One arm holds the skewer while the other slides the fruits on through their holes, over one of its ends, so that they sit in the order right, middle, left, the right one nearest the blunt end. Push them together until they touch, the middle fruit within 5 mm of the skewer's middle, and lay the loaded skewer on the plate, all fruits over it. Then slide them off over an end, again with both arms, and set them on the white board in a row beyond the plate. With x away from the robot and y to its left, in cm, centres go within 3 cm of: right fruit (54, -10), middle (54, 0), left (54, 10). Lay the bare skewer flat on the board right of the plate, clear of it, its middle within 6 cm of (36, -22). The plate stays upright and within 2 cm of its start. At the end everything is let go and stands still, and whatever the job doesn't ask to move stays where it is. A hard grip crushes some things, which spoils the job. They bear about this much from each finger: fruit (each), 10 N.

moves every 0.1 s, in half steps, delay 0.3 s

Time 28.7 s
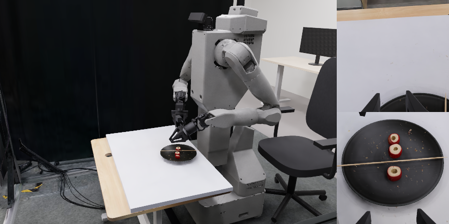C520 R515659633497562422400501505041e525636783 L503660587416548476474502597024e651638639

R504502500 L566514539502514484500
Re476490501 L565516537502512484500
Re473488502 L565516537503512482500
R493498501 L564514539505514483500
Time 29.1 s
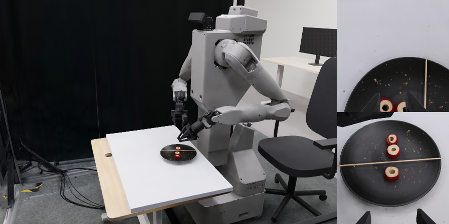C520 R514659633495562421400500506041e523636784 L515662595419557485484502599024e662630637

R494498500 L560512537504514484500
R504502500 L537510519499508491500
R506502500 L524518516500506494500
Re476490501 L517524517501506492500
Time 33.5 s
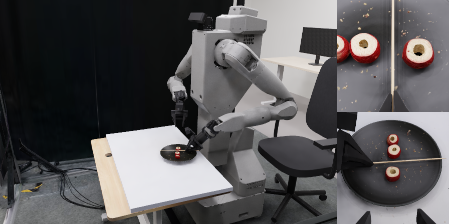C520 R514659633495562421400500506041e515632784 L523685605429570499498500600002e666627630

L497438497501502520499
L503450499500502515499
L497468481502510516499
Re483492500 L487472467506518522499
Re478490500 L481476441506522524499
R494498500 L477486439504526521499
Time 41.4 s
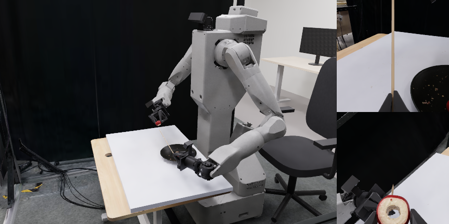C520 R483635592500506400419559503029e499637754 L504666561429500570570500571002e631638580

R502504501
hold
hold
hold
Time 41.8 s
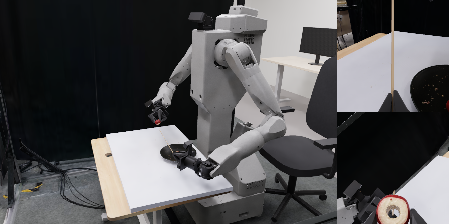C520 R484635592501506400420560503029e500638753 L504666561429500570570500571002e631638580

R494492489
R489486478
R488484476
R487480480
R487486484
R492496493
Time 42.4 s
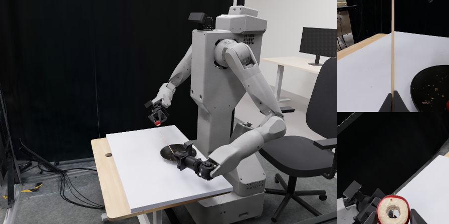C520 R484634589502506400420559502029e499638751 L504666561429500570570500571002e631638580

R497500492
R500504489
R502506486
R502504486
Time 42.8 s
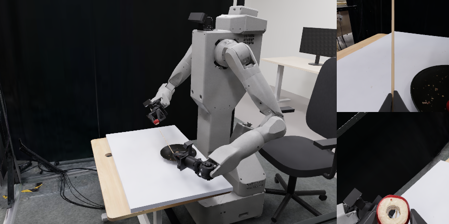C520 R482632587502505400419559502029e498639748 L504666561429500570570500571002e631638580

R502502490
R500500496
hold
R496500500
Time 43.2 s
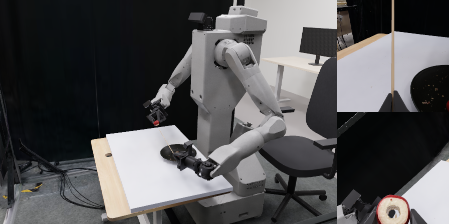C520 R483633584502505400420560502029e498639746 L504666561429500570570500571002e631638580

R496500500
R500508496
R501514492
R509520484
R513520477
R517520474
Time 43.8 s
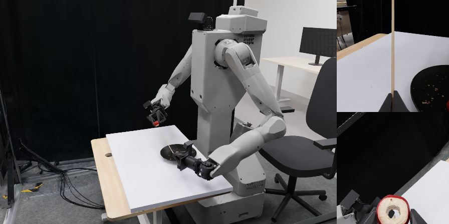C520 R482635584501506400420559503029e499639745 L504666561429500570570500571002e631638580

R519520473
R523526475
R528534474
R535546471
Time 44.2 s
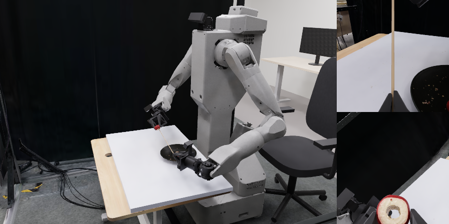C520 R485638579501506400419559503029e500641741 L504666561428500570570500572002e631638580

R539552466
R529534475
R529534475
R528536473
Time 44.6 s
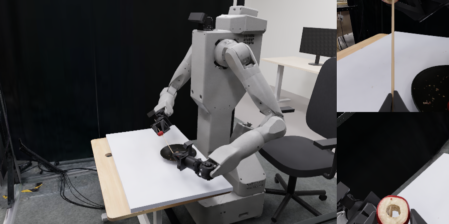C520 R490647573501506400419559503029e503643736 L504666561428500570570500572002e631638580

R526542472
R521522480
R519518486
R516518487
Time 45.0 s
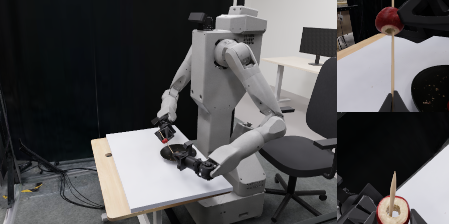C520 R495654568501506400419559503029e506645731 L504666561428500570570500572002e631638580

R514520486
R516516487
R515514489
R512512492
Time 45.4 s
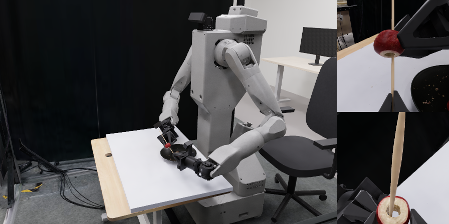C520 R498657566501506400419559503029e508646728 L504666561428500570570500572002e631638580

R509510493
R510512491
R512512492
R509508495
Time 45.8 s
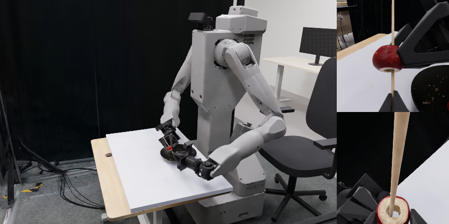C520 R500660564501506400419559503029e510647726 L504666561428500570570500572002e631638580

R505502498
hold
Re511504500
Re511504500
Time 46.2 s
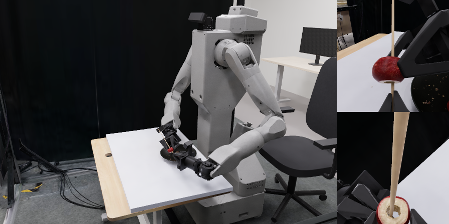C520 R501661563501506400419559503029e511648725 L504666561428500570570500572002e631638580

R504502501
hold
hold
hold
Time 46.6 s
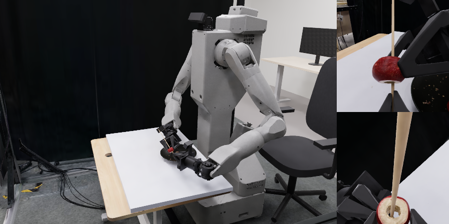C520 R501661563501506400420559503029e512648725 L504666561428500570570500572002e631638580

R500500500500500500512
R500500500500500500512
R500500500500500500507
hold
hold
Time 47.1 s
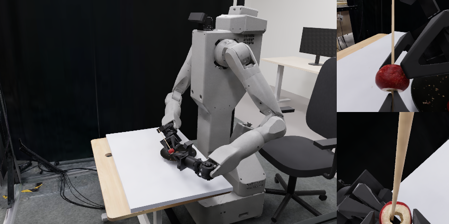C520 R502661563501506400420559502039e512648725 L504666561428500570570500572002e631638580

hold
R501500530
R500498560
R498502558
R499514562511500509500
R505512569517496516500
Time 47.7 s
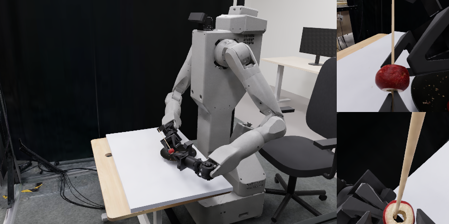C520 R503659567502504400420559501040e512648729 L504666561428500570570500572002e631638580

R510496556512494513500
R501508550517496517500
R504518549523496522500
R515506549524492525500
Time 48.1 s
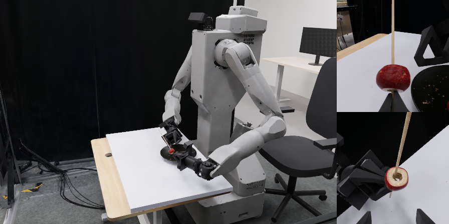C520 R504662579504513401416554504040e509646741 L504666561428500570570500572002e631638580

R510508549524492525500
R508510551524494525500
R506510550524494525500e483482532
R510510549525492523500
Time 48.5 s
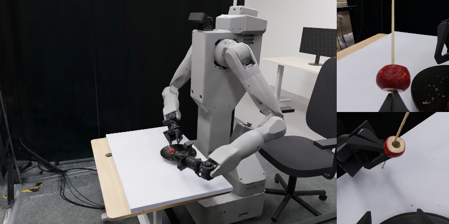C520 R507665588504531405408538508040e505642749 L504666561428500570570500572002e631638580

R512512550525494523500
R512512550524492525500
R508508549524494525500
R501502529514496514500
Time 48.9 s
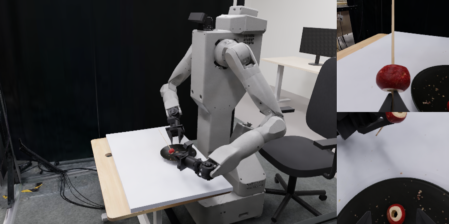C520 R509669599501549413402520509040e501639754 L504666561428500570570500572002e631638580

R503510514512496513500
R504524512516496515500
R504520510513496512500
R502510494502498505500
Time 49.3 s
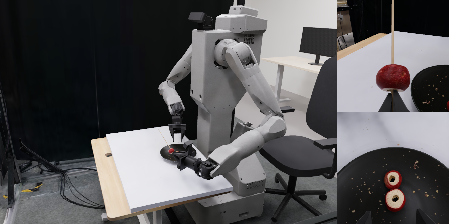C520 R511671606498560420400506507040e499636757 L504666561428500570570500572002e631638580

R497510486
R495514485
R499512487
R498510488
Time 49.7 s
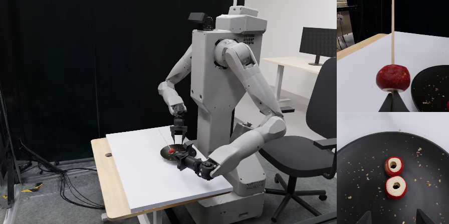C520 R511675606496564423400500506040e498636756 L504666561428500570570500572002e631638580

R498508488e487496484
R498510488e487496484
R493504491
R492498493
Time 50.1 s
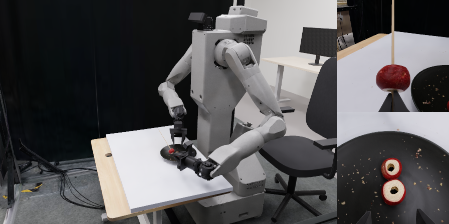C520 R512678605496564423400500505040e498637753 L504666561428500570570500572002e631638580

R497496497
R497498497
R497498497
hold
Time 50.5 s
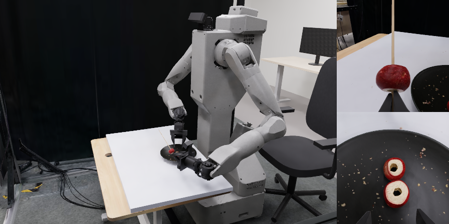C520 R512679604496564423400500505040e496636752 L504666561428500570570500572002e631638580

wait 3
R497510490
R495518481
R496516483
R501512487
R503512488
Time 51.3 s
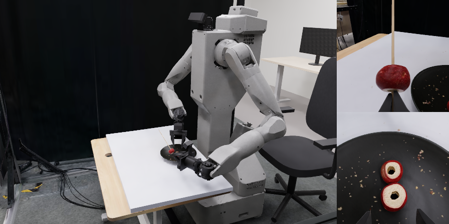C520 R510681602495564423400499506040e496637751 L504666561428500570570500572002e631638580

R503514488
R503508493
R503506493
R501510492
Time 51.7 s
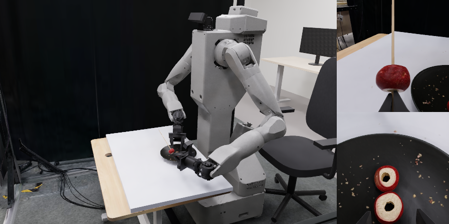C520 R510683599495564423400500506040e497637748 L504666561428500570570500572002e631638580

R503512493
R505508493502500501495
R504506495502500501495
R505504498500498500490
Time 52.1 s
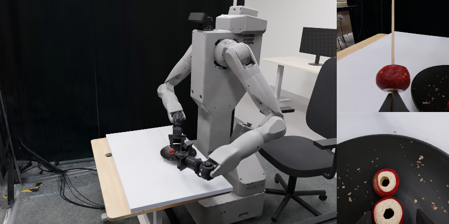C520 R509684598495564423400500507040e497638746 L504666561428500570570500572002e631638580

R502504501500500500493
R501504503
R501504503
R501504503
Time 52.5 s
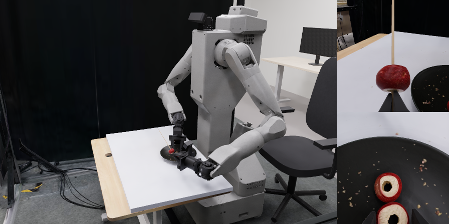C520 R510685597495564423400499506029e497638745 L504666561428500570570500572002e631638580

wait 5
R497462501499500497500
R494424500
R477402493484502487500
R456400487472506478500
R442418494473510476500
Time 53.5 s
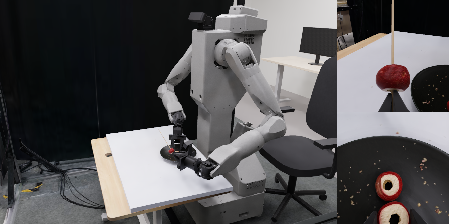C520 R510680597496565424400501506029e496638746 L504666561428500570570500572002e631638580

R448428496476508475500
R455426493472506474500
R456426491472508474500
R455428493472508474500
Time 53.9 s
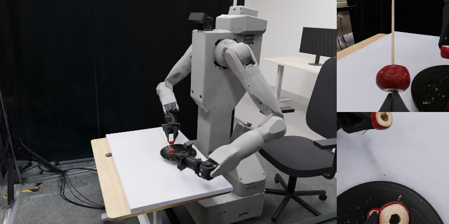C520 R499661594500549413402518510029e495636750 L504666561428500570570500572002e631638580

R454428492472508474500
R454428492472508474500
R452428491472508474500
R455430488474506474500e520518487
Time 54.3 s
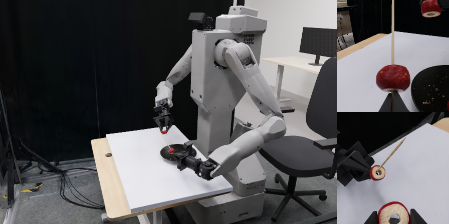C520 R490644592503529404408539508029e495635752 L504666561428500570570500572002e631638580

R458432487474506474500e523520481
R488468482483504483500
R513502479494500493500
R518516481
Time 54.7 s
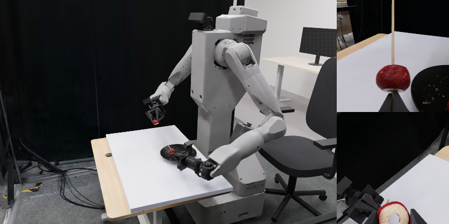C520 R477629590501509400417556505029e497637751 L504666561428500570570500572002e631638580

R512510486
R509504489
R509502489
R509506489
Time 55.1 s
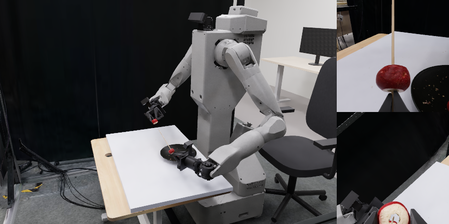C520 R480631587501507400419559503029e499639748 L504666561428500570570500572002e631638580

R511508489
R507504492
R506498496
R503496499
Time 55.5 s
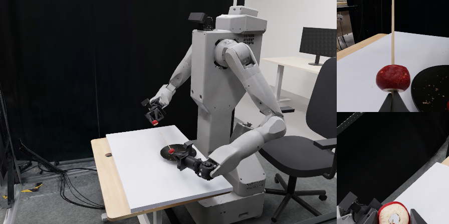C520 R480632585501507400419558504029e500640746 L504666561428500570570500572002e631638580

R503496499
R503496499
R503496499
R503496499
R503496499
R507502494
R510508487
R517518479
R519526475
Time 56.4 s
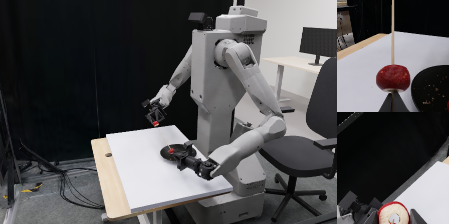C520 R481632585501507400419559503029e500641745 L504666561428500570570500572002e631638580

R519528475
R519526475
R526536472
R534546468
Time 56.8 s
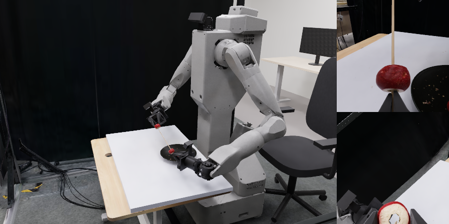C520 R484636580501507400419559503029e502642741 L504666561428500570570500572002e631638580

R540554464
R539552466
R532542470
R518522481
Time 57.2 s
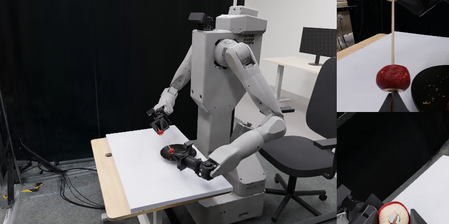C520 R490645574501507400419558503029e505644736 L504666561428500570570500572002e631638580

R513518484
R512520486
R513524484
R516520487
